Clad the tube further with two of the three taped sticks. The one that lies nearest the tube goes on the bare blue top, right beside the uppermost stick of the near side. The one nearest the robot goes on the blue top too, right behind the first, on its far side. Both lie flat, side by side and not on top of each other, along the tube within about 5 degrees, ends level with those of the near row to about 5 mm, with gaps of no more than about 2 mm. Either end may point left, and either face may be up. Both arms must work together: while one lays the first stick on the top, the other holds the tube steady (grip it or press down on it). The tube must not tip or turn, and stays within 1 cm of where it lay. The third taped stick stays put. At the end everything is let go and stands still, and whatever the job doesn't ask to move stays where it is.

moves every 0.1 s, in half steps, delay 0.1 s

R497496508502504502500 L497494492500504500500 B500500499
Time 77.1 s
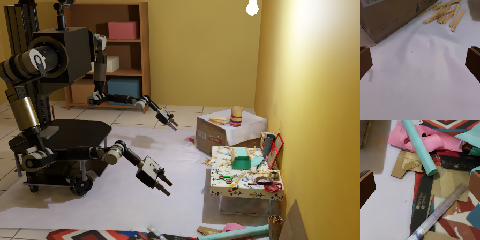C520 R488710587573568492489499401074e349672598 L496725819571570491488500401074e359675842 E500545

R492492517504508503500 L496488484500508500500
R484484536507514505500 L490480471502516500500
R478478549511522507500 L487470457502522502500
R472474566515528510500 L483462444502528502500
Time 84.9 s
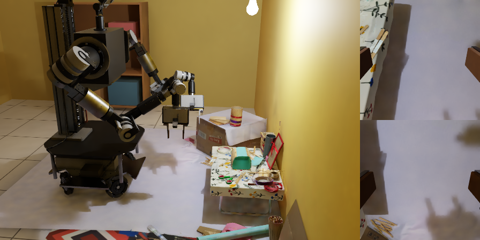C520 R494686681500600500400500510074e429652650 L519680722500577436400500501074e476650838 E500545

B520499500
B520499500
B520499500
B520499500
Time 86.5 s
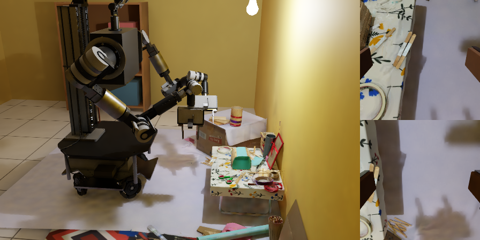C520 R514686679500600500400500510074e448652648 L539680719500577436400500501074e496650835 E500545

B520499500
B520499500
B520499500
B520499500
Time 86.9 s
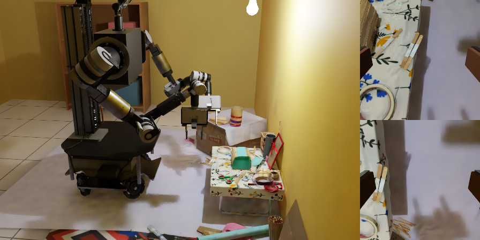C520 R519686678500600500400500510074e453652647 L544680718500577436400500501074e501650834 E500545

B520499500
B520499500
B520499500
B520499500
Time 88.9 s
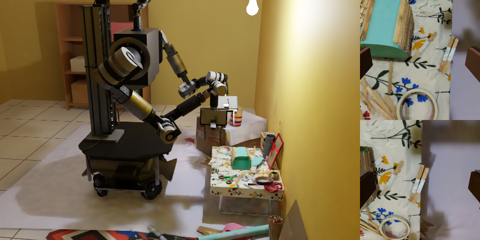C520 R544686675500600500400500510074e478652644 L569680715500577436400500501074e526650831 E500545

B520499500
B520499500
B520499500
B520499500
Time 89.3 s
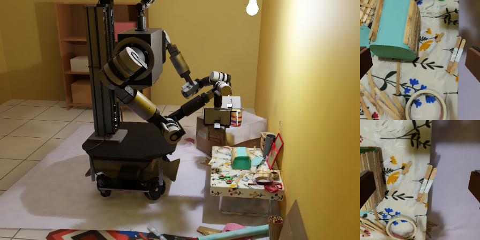C520 R549686674500600500400500510074e483652644 L574680715500577436400500501074e531650831 E500545

B520499500
B520499500
B519498500
B519498500
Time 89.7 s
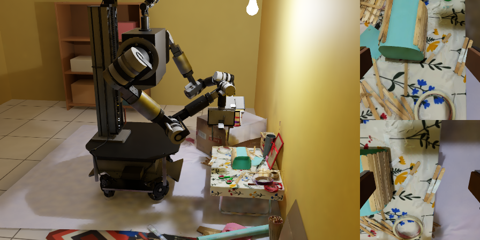C520 R554686674500600500400500510074e488652643 L579680714500577436400500501074e536650830 E500545

B515499500
B510499500
B505499500
hold
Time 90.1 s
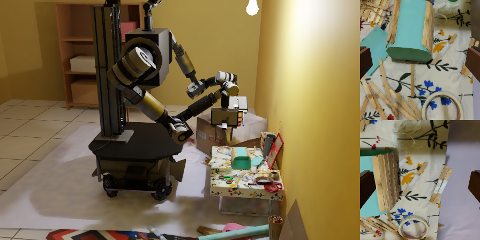C520 R558686673500600500400500510074e492652642 L582680714500577436400500501074e540650830 E500545

hold
hold
R499510512500508500460 L505506489500502500460
R501522524500514500460 L508510479500504500460
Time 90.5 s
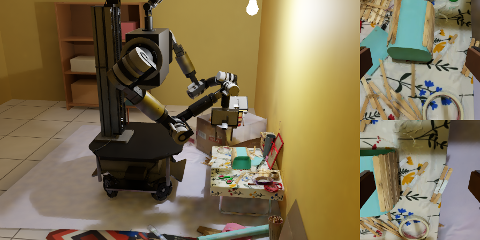C520 R558687674500600500401500511063e492653642 L583681713499577436400500501063e540650829 E500545

R498546534500522500466e494506497 L515518460500504500460
R497564541500532500480e491510493 L522526445500504500468
R498580532500534500492 L521534441500506500484
R497586527500536500500 L521540441500506500500e502500431
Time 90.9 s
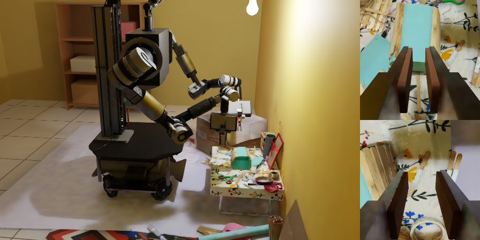C520 R559698681501600500405501531021e490653643 L586686704497577436400500504008e542649820 E500545

R494586517500536502500 L518544447500506502500e496502434
R493586513500534502500e496514480 L512550450500506502500
R495572507500528502500e505516471 L508546467
R502558498498524500500 L504540479500504500500
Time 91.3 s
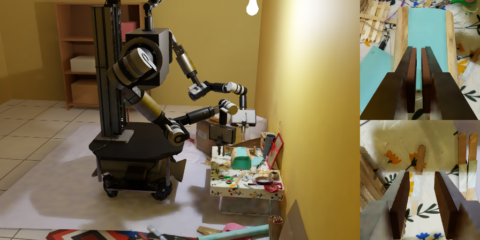C520 R558716685500600500417500555019e486655643 L590696693494577436400500509003e543648808 E500545

R498538500500516500500 L501528490
R496518500500506500500 L500514496
R498508500e505504489 L500506498
Re507504489
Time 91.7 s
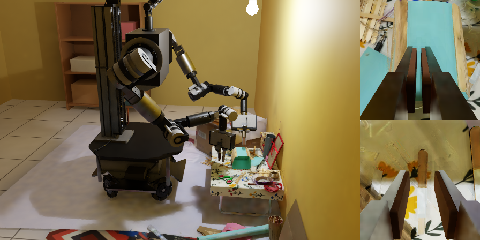C520 R558723685500600500422500563019e486656642 L590701691493577436401500510003e542648805 E500545

hold
hold
hold
R502508500 L500506500
R502518500 L500512500
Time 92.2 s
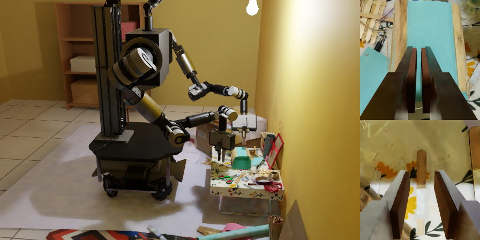C520 R558724685500600500422500563019e487657641 L590702691493577436401500510003e542648804 E500545

R500524500 L500518500
R498526500 L500520500
R498520500 L498516500
R500512500 L498510500
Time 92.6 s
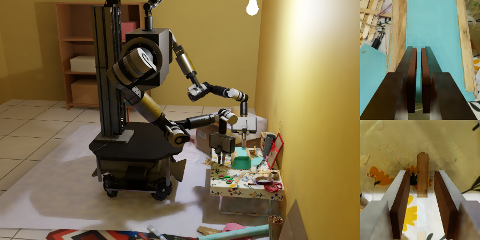C520 R558729685500600500422500563019e487657640 L590705691493577436401500510003e542649804 E500545

R500506500e507502489 L500504500
Re505504489
hold
hold
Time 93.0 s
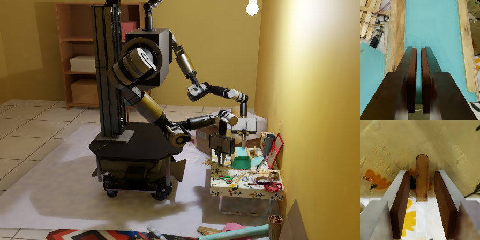C520 R558730685500600500422500563019e488657639 L590706691493577436401500510003e541649804 E500545

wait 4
R500502500 L500502500
hold
R500502500 L500502500
R500504500 L500504500
L500504500
R500500498
hold
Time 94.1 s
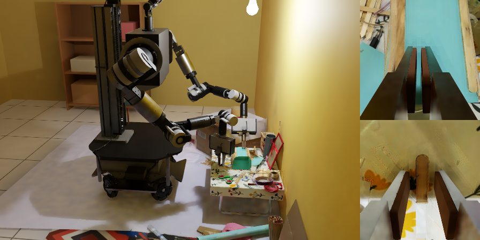C520 R558730685500600500422500563019e488657639 L590707691493577436401500510003e541649804 E500545

R500500500
hold
hold
R500500500500502500488
R500500500500502500488
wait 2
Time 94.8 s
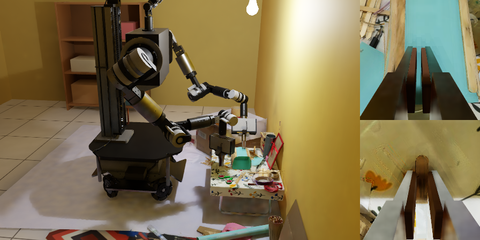C520 R558730685500600500423500564008e487657639 L590707691493577436401500510003e541649804 E500545

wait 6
R500488500500494500500
R500476500500490498500
R506456497500478496500
R509440495497464494500
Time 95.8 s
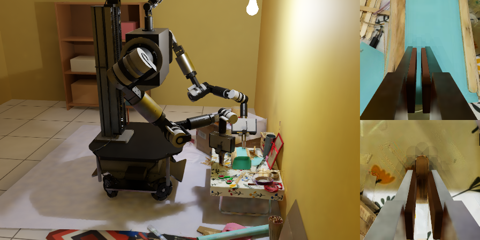C520 R558726685501600500419501559008e488657638 L590707691493577436401500510003e541649804 E500545

R521430491497458492500
R529428490497458492500e548492464
R542438485497458492500e561486454
R557446475497456492500
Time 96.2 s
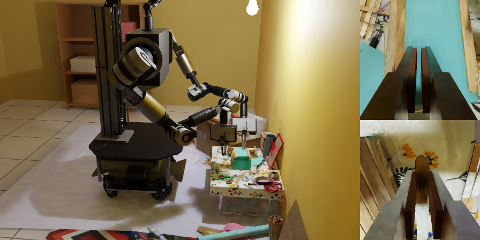C520 R563711683506600499405506531008e494656633 L590707691493577436401500510003e541649804 E500545

R561462472498474496500
R561478472498494498500 L500502500
R552492478
R542504483e536482478
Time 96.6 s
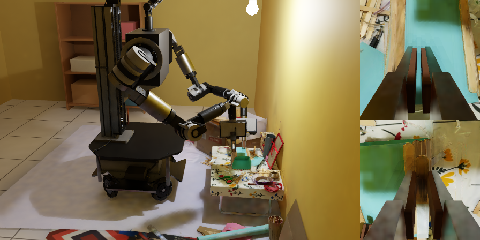C520 R575705678509600499402509515008e505652628 L591707691493577436401500510003e541649804 E500545

R523506489e526488479
R513502492
R506500497
hold
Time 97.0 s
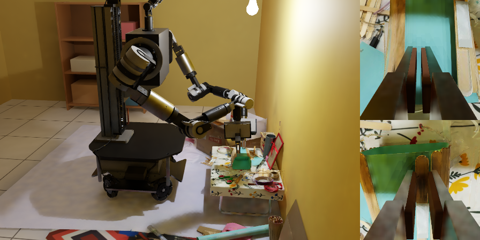C520 R580706676509600498402509515008e509649625 L591707691493577436401500510003e541649804 E500545

L500500502
hold
R500504500
R500510500500498500500
R498514500
R498516500500496500500
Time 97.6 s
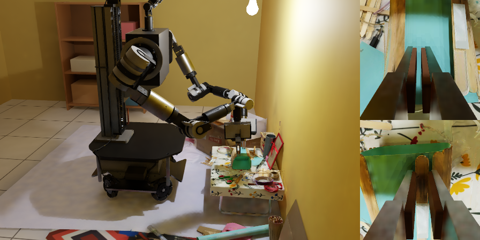C520 R580707676509600499401509514008e509649625 L591707691493577436401500510003e541649804 E500545

R498512498e506500483
R498508498e510498483
R502502498
hold
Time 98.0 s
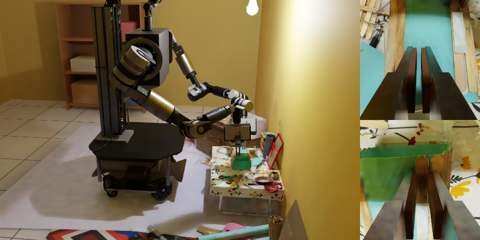C520 R580709676509600499401509513008e510650623 L591707691493577436401500510003e541649804 E500545

hold
hold
hold
hold
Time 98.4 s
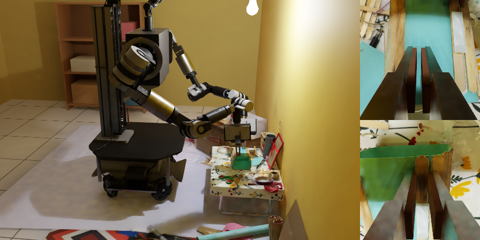C520 R580709676509600499401509513008e510650623 L591707691493577436401500510003e541649804 E500545

hold
R500502500500500500504
hold
hold
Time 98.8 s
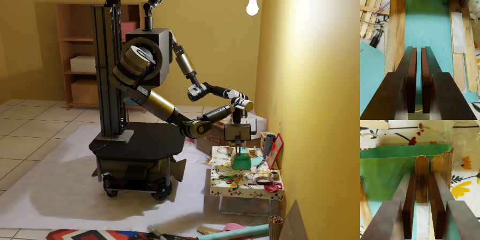C520 R580709676509600499401509513011e510650623 L591707691493577436401500510003e541649804 E500545

hold
hold
hold
hold
R500502500
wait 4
R498500500500496500500
R496500500500492500500
